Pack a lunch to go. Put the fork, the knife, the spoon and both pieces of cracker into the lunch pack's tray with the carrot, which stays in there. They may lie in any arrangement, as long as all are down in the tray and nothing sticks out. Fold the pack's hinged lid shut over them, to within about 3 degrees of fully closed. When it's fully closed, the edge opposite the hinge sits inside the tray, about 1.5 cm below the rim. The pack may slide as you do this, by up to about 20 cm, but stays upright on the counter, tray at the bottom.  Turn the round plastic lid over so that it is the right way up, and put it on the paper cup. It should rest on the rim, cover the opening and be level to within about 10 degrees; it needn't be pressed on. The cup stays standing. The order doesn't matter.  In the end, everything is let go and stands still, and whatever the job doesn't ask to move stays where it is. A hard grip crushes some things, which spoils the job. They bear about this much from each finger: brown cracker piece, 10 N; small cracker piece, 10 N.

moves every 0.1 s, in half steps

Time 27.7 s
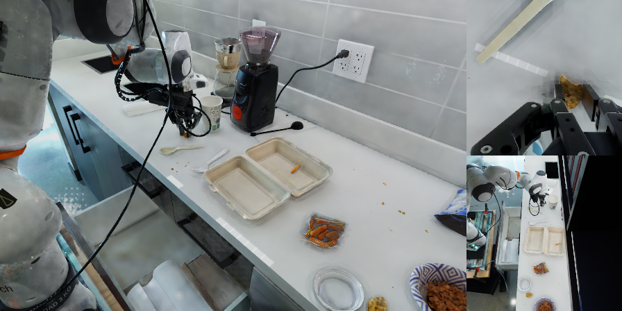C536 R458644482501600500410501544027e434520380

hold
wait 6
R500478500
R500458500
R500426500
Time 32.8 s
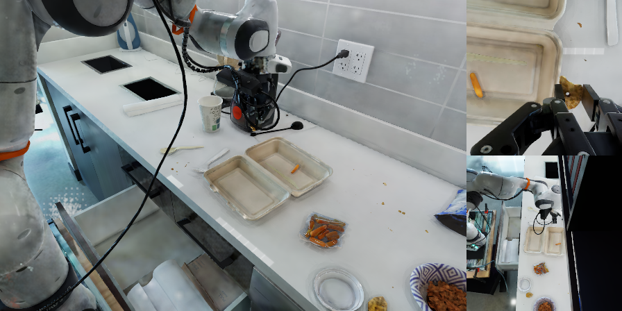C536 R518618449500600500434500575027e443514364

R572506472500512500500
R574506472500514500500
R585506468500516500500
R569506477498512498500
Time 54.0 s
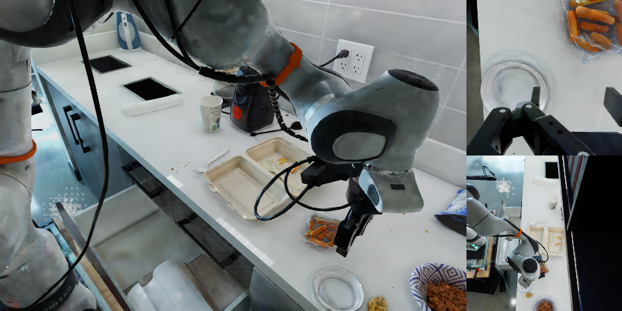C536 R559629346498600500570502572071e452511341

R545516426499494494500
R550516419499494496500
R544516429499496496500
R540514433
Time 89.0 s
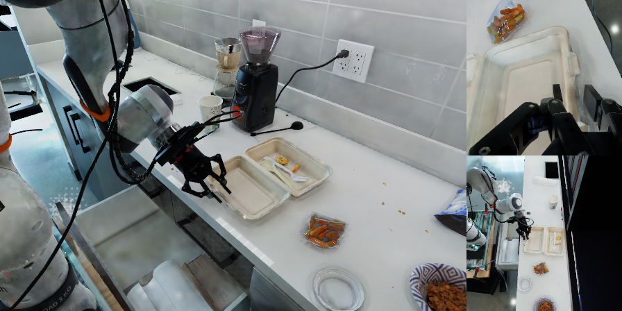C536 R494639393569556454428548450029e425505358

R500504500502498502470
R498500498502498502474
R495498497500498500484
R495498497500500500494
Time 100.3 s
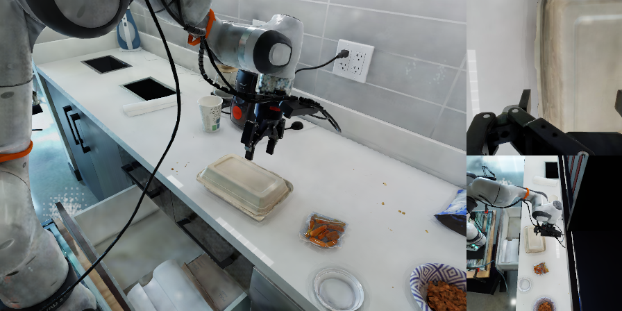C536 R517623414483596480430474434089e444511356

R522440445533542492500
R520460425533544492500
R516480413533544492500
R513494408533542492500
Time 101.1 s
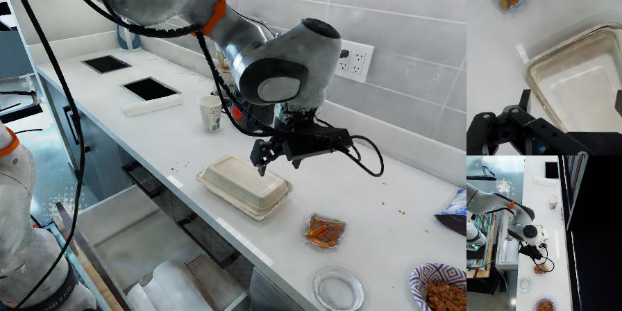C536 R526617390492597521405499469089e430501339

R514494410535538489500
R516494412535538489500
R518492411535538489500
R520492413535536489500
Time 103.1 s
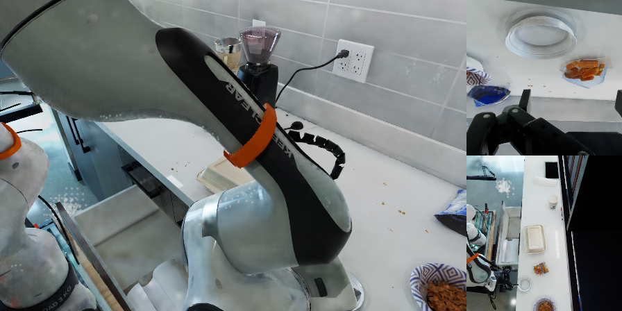C536 R540624332554558561424502565089e430501325

R536502473510506490500
R536502475508504490500
R536500477508504490500
R535500479508504490500
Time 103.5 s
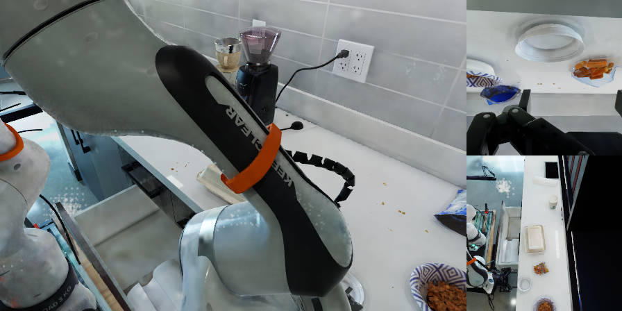C536 R541625329558554560428499570089e432502325

R535500479506502491500
R534502477506502489500
R533500482504500489500
R532498486502498489500
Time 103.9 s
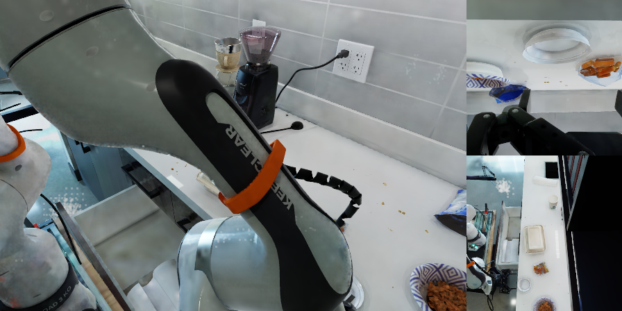C536 R541626326561552560431497573089e434502324

R531496490500496492500
R529492494500494492500
R529492494500494492500
R524496496499496492500
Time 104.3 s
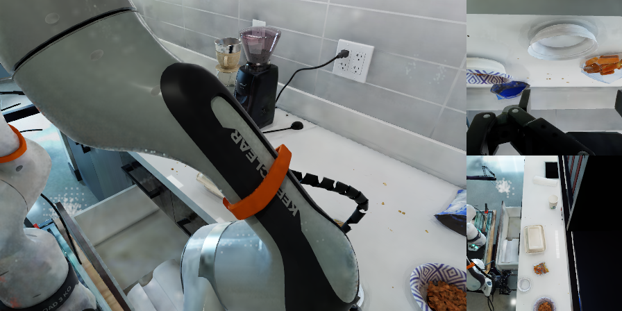C536 R544625326562550561431499572089e436503324

R516500497
R508502500
R503502504
R499500504
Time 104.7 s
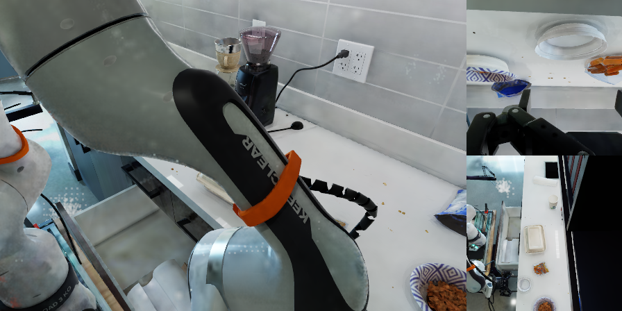C536 R546625325562550561430500571089e438504324

R497498505
R496498503
R496498503
R496498501
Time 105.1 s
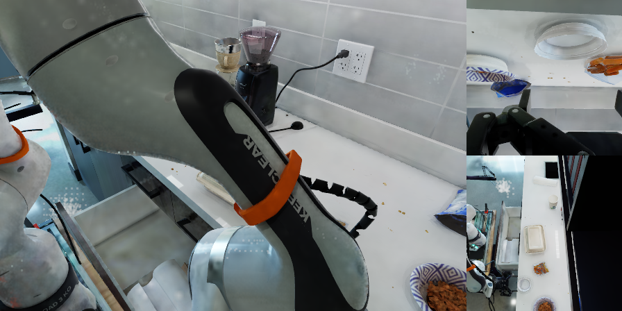C536 R546625325562550561430500571089e438504324

R496498501
R496498501
R496498501
R496498501
R496524501
R494550501
R494570501
R496580503
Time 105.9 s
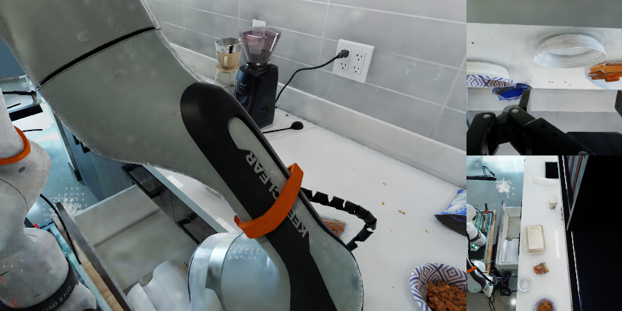C536 R545630325563550560431501572089e441505324

R500572502
R509558506
R518544509
R522534510
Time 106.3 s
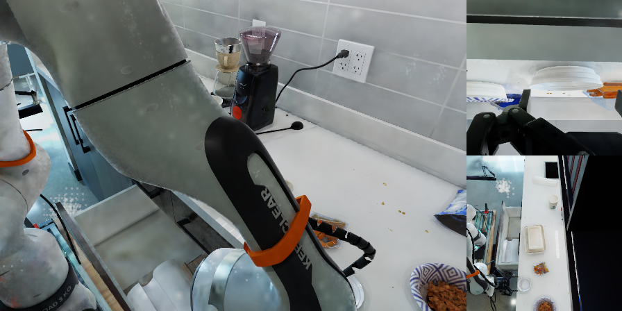C536 R544638326563550560431500572089e447508325

R525526514
R525522516
R525518516
R526514518
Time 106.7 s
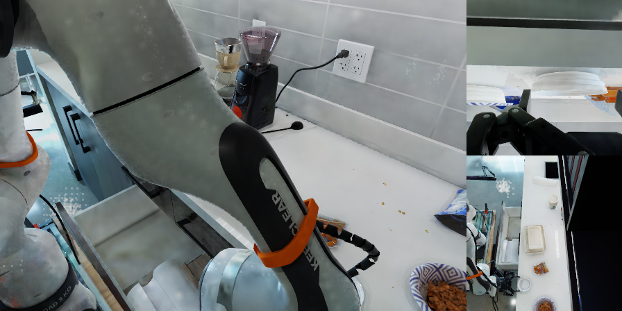C536 R546640328563550560431500572089e450509326

R526512518
R523512514
R518512509
R513512506
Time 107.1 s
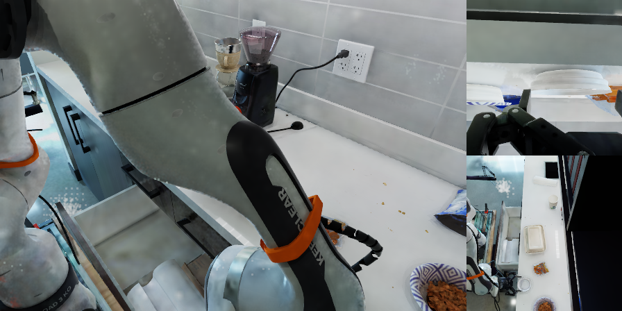C536 R548640329563549560430501572089e451510326

R513512502
R511512502
R511512502
R506508501
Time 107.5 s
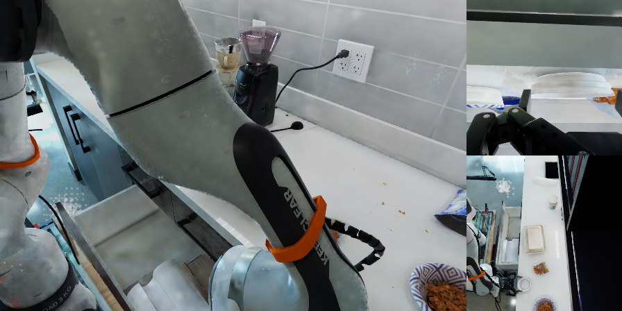C536 R549641330562550561430500571089e452511326

R504504497500500502460
R501500496502500502460
R499498494502500500460
R497498496502500502460
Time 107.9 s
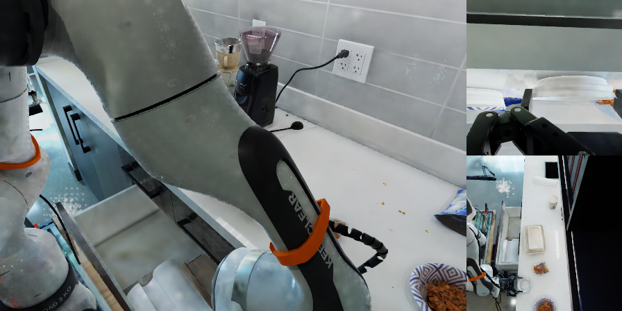C536 R549641329562550561430500571086e453511326

R496498501502500502460
R496498503
R497498505
R497498505
R497498505
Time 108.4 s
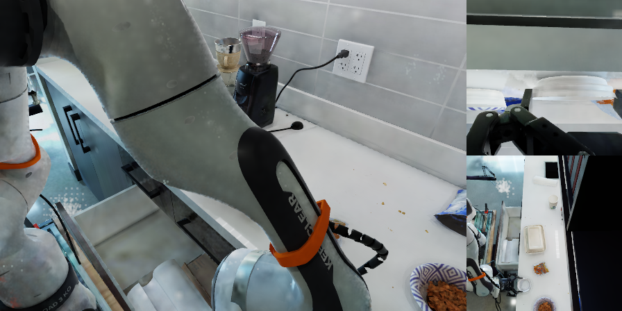C536 R549641329562550561430500572086e453511326

R496498503
R496498503
hold
hold
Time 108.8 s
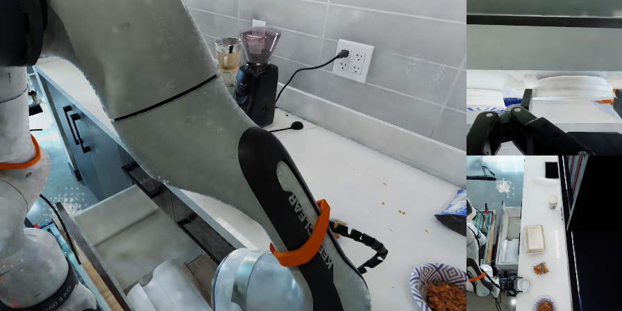C536 R549641330562549561430499571086e453511326

hold
hold
R498472498500500502490
R498446498501502506490
R493410507503510516490
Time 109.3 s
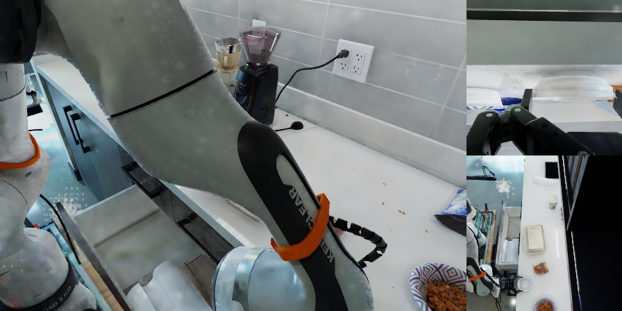C536 R549639330560550562430496571086e450510326

R486380515505516526490
R466378545507522535490
R443388576508526541490
R430410591507526539490
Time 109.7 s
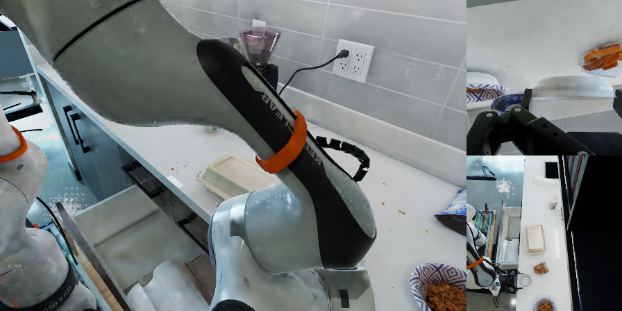C536 R548624336556558559438481577086e435503327

R424430592507524537490
R427444577506522533490
R429452568506522533490
R433454566506522533490
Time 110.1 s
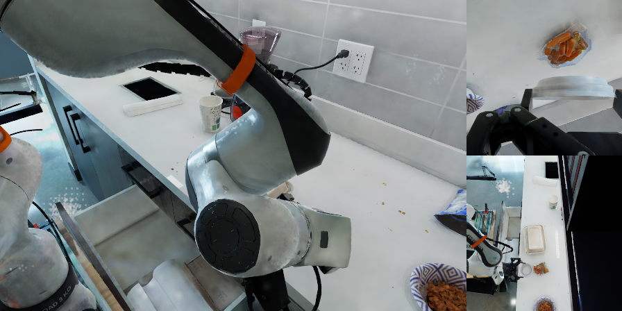C536 R539615348550566557451467581086e420499328

R439458562506522529490
R437460567508522529490
R436462571508522531490
R439466564506520529490
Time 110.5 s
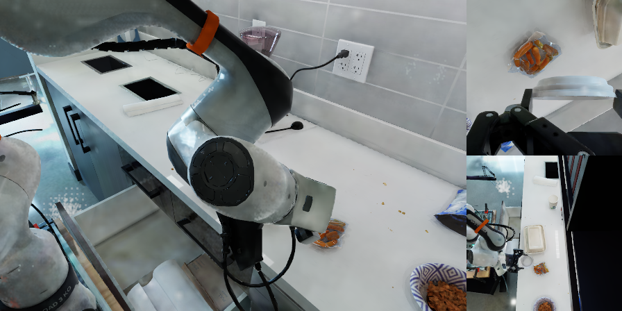C536 R532610359543571555465457583086e410498328

R439470566506522529490
R440472568506524531490
R444476561508522529490
R443480566508522529490
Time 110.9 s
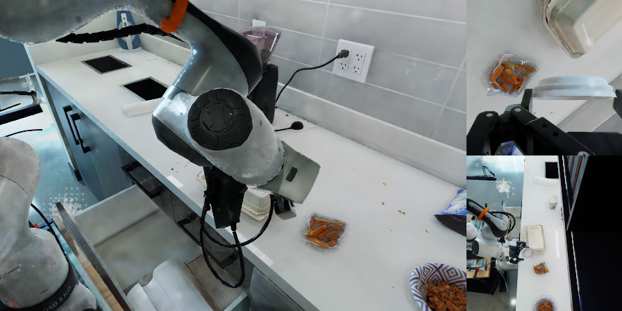C536 R525607369536576554481449584086e403498328

R440482570508522531490
R443486566508520529490
R440488570510518531490
R437490575510520533490
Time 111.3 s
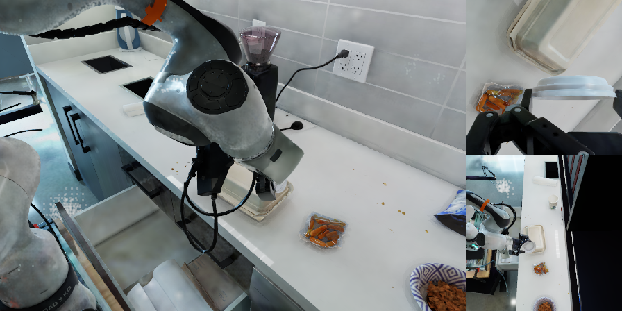C536 R519605379529579553498445583086e399498329

R442492568510518531490
R440492572510518533490
R439494577511520535490
R444494570510518531490
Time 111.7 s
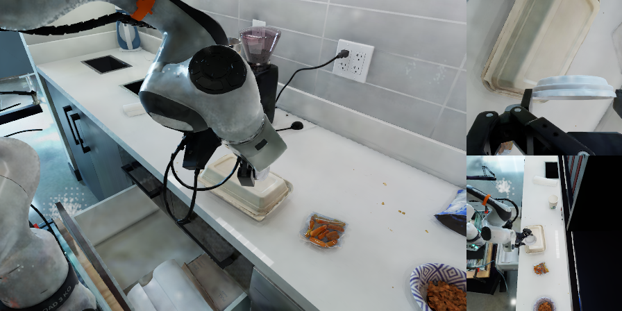C536 R511605389520581555515442580086e396499330

R445492574510518531490
R443492578510518533490
R449490575510518531490
R450488581512518532490
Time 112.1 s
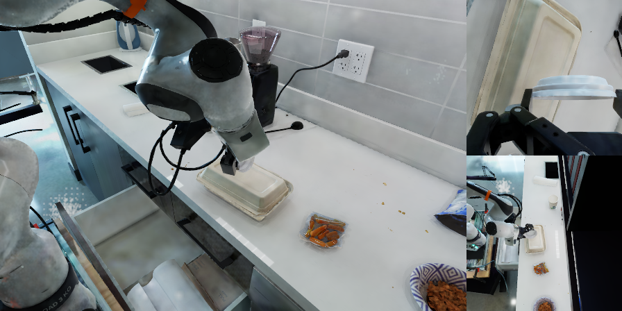C536 R503606399512582556531443576086e396499331

R449486585513520534490
R454486582514518532490
R454488588515520534490
R452490592515520536490
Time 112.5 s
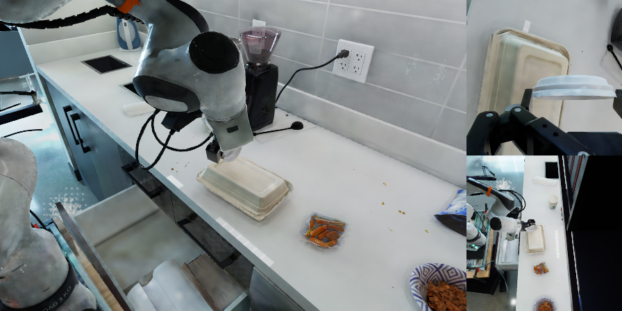C536 R496605409505581558547447571086e395499331

R457492587515518534490
R456492592515520534490
R455492594515520536490
R458494589515520534490
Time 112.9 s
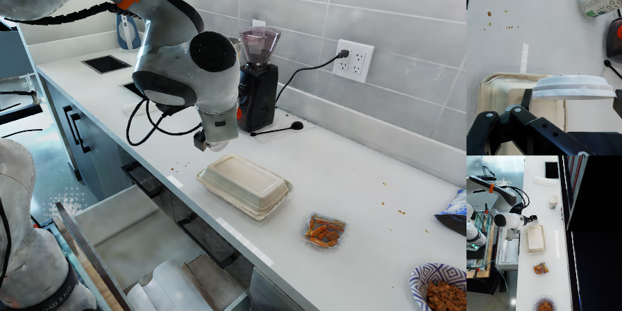C536 R489605419497579562561452563086e397499332

R454494592515520536490
R453496596515520538490
R456496590515518536490
R455500594515518536490
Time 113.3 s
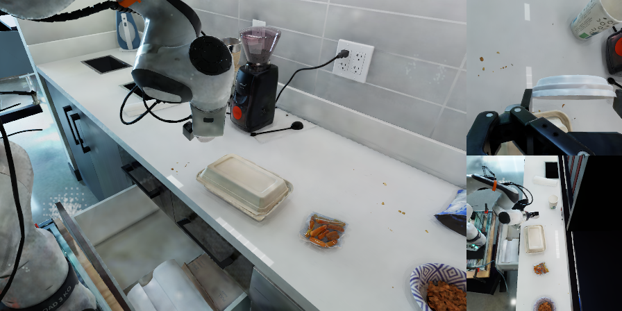C536 R482605430491575566573460555086e400498334

R453502596513520536490
R455504594513520536490
R453510596513520534490
R455516598513520534490
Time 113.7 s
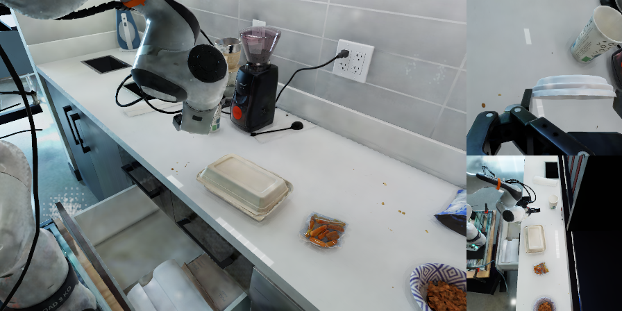C536 R474607441484569571583471547086e404498337

R456522600513522534490
R472520577509518525490
R474526576506518523490
R472530579507518525490
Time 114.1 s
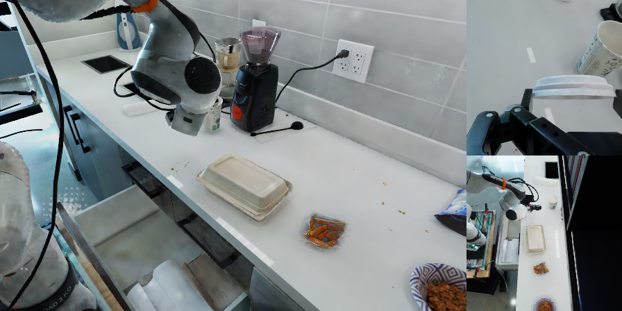C536 R467610451480564575589480540086e410499341

R464534588507520527490
R469532575506516521490
R470538577506516521490
R470540579506518523490
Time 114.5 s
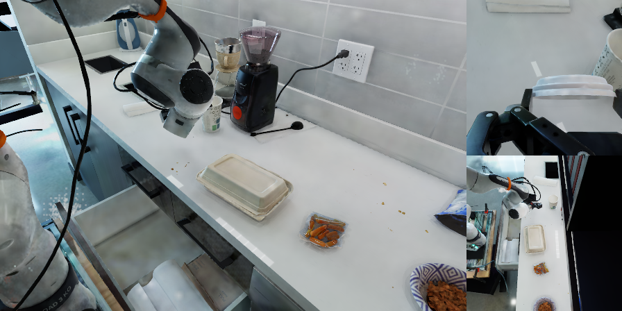C536 R461614461478559578594490534086e416500346

R465546586507518525490
R475540570505514517490
R482552558504510511490
R490564547503510507490
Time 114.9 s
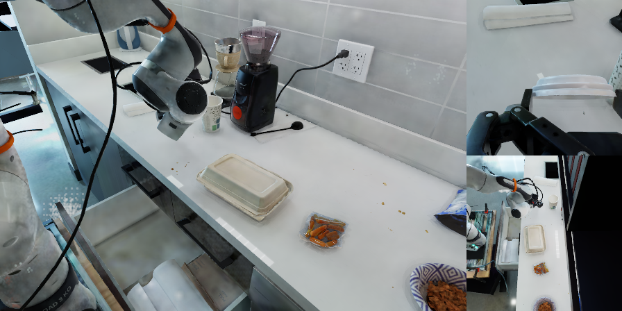C536 R456619469476554580596499529086e423502352

R496570535501508506490
R501574524500506502490
R504568511
R508560500
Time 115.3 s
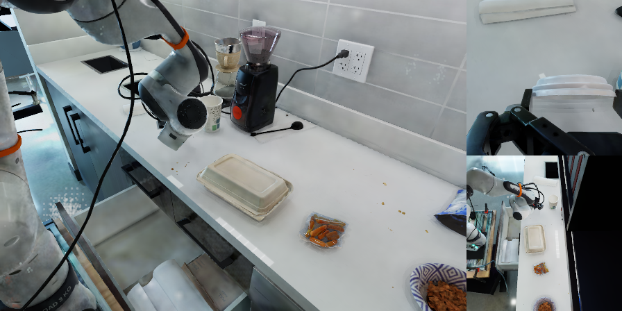C536 R455628471475553581596501528086e430505357

R514550489495506497490
R517542483493506495490
R516530487493506495490
R512526486493504495490
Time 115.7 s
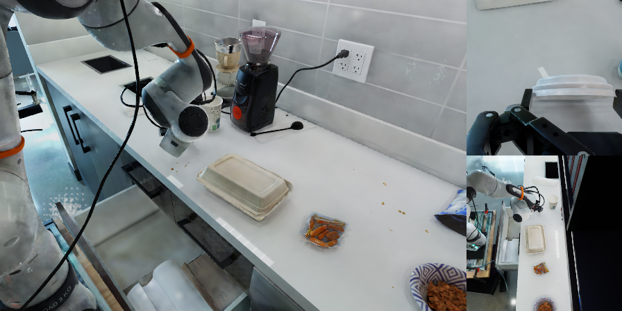C536 R456633469476555580596502527086e432507358

R509524484493504495490
R508526480491504496490
R510530478491504496490
R510530478491504496490
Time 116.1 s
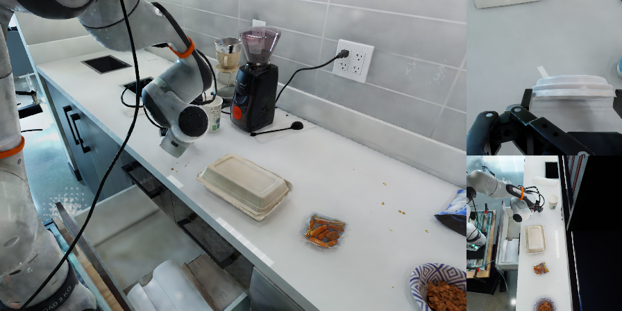C536 R457634468477556580596502527086e432507358

R508528478491502496490
R506528480491502496490
R505526481491502496490
R506528477489502496514
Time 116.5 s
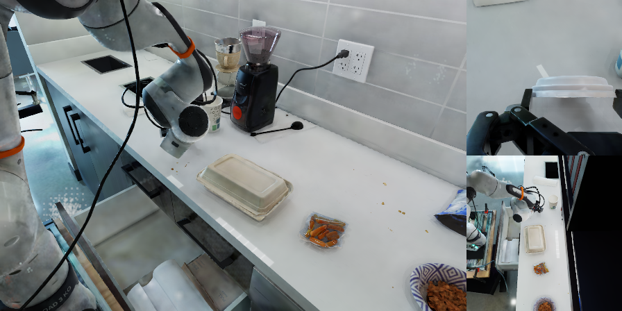C536 R458634468477557579596501527086e432507358

R507532470487502494500
R504530469487502496500
R498524476489500498500
R495512487494500499500
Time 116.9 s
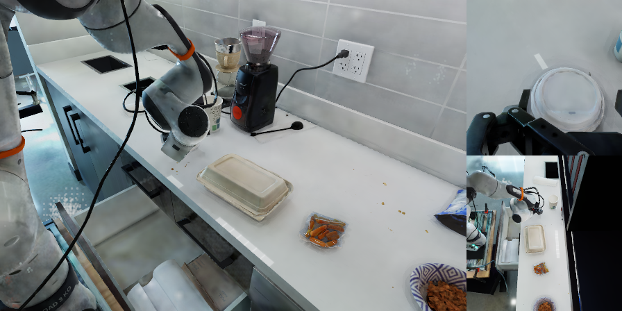C536 R459638464479561576596500526089e433507358

R495506493
R493504497
R493502497
R493502497
R493502497
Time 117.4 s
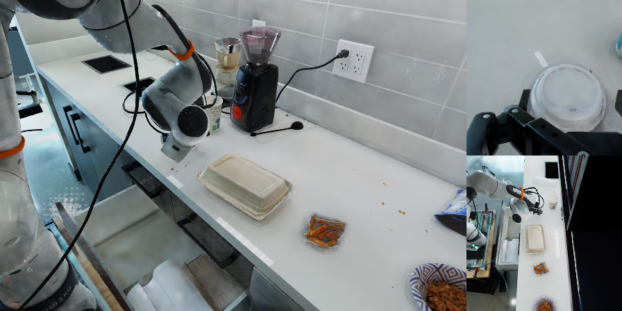C536 R459638464479562576596500526089e433507358

R496500499
hold
hold
hold
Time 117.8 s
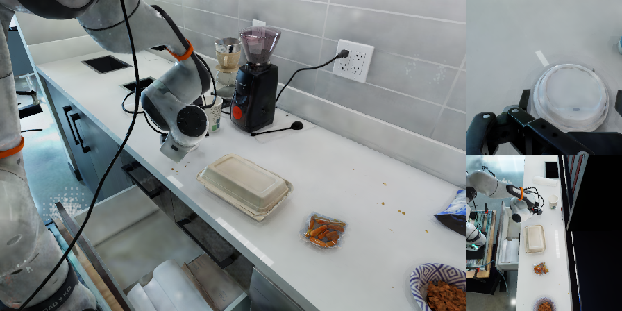C536 R458638464479562575597501526089e432507359

hold
hold
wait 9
R497508515
R494514532
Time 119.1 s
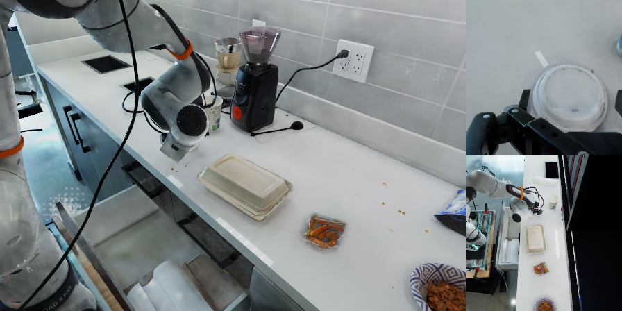C536 R458638464479562575596500526089e432507359

R495522538
R498532541
R503530536
R508528529
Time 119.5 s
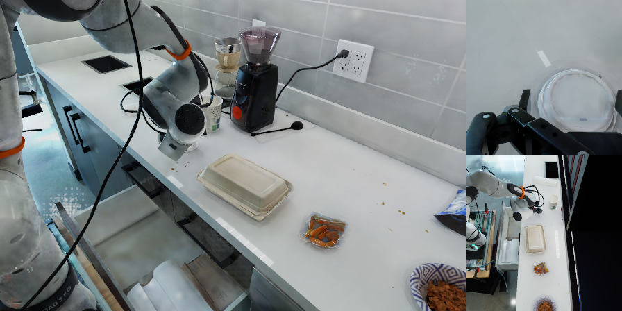C536 R456640466478563575596501527089e433508360

R511522524
R512516522
R512514520
R512512520
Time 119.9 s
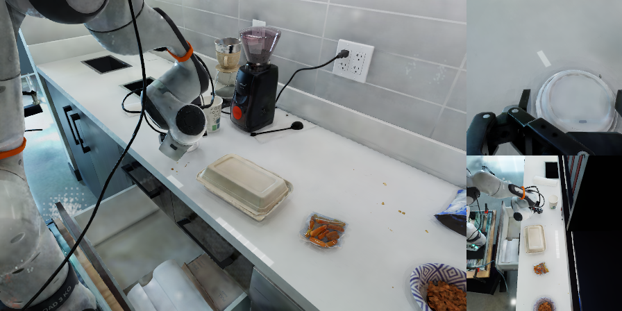C536 R457641467479563575596501526089e434509361

R509512517
R506512511
R503506506500500500460
R500502502500500500460
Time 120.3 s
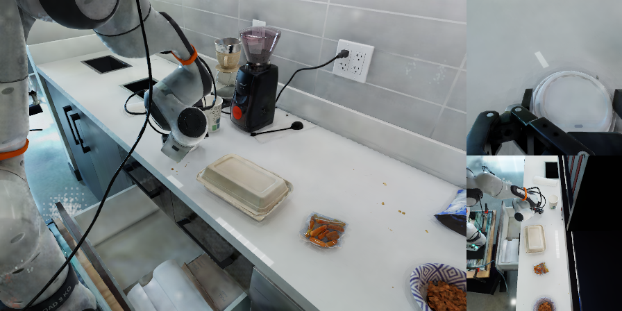C536 R458642469479562575597501526082e436510363

R500496500500500500460
R498496498500500500460
R500466498500502500460
R500436498500504500460
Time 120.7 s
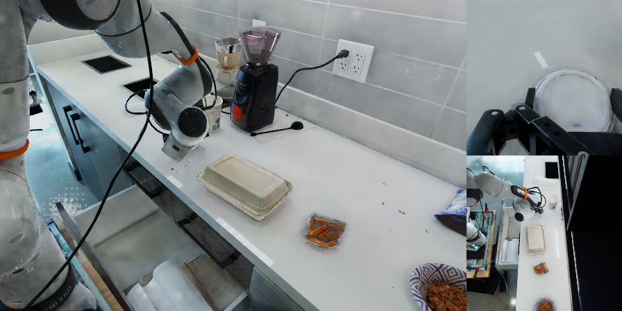C536 R458642470480562576597501526080e435510363

R504388497500508500490
R505350495498512500490
R504324489498514500490
R500318480496516501490
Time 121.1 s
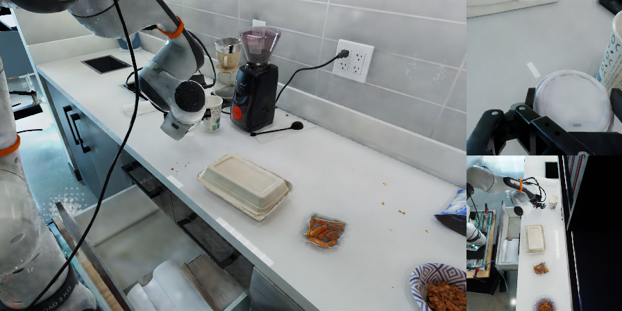C536 R462623474484561578598500520080e427505356

R520342476496524501490
R544370475496534503490
R553432478494532503490
R550482483495526505490
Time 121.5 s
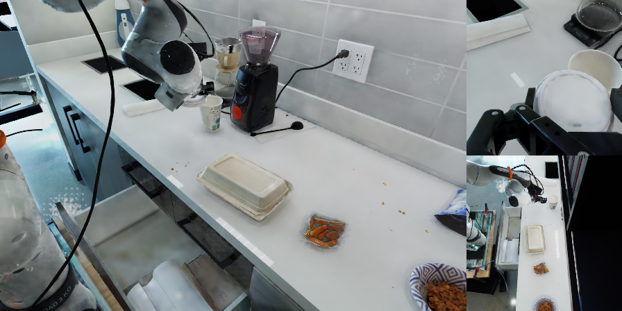C536 R468604473497561579600498505080e416500348

R543514490495520505490
R538522497497516505490
R535520504499514504490
R532516506501510504490
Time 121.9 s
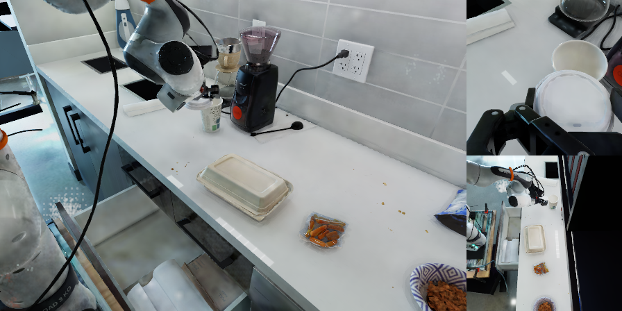C536 R473606472503562578600500497080e417501349

R530512509500508502490
R530510507500506502490
R530508507502506502490
R529508505502508502490
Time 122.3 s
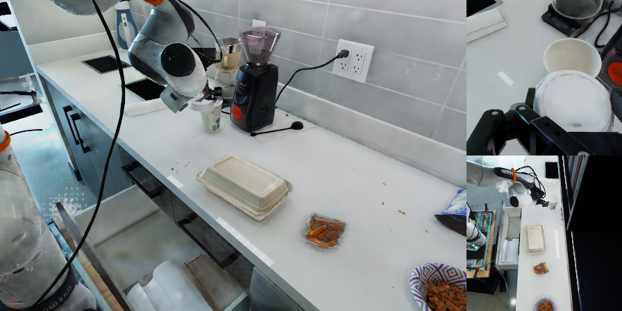C536 R476608473505563578600501494080e420501351

R525506503502506500490
R519504503
R514502501
R513500502
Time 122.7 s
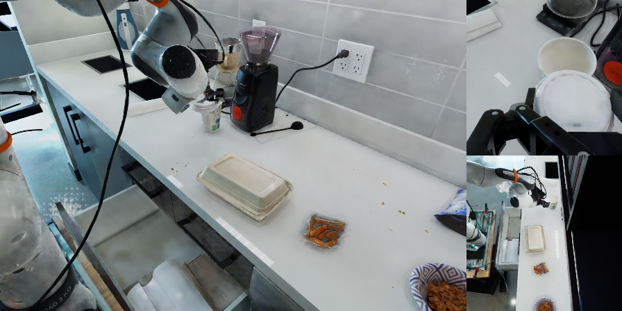C536 R477608473506563578600500492080e421502352

R510498500
R510498500
R510498498
R508500499
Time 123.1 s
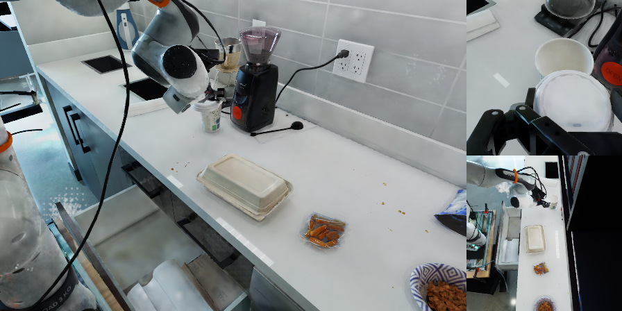C536 R478608473507562578600500491079e421502352

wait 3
R496498503
R496498503
R496498501
R496500501
R496500501
hold
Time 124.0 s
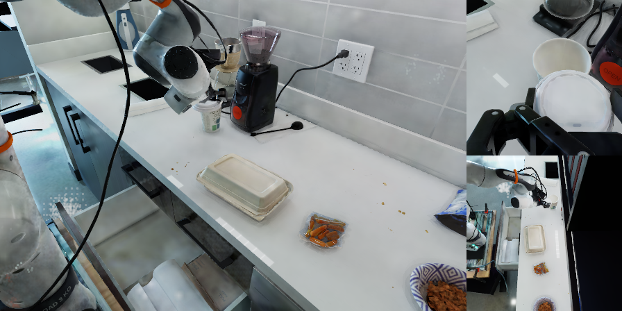C536 R479608473507562578600500491079e422502353

hold
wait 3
R500500522
R503500546
R503500569
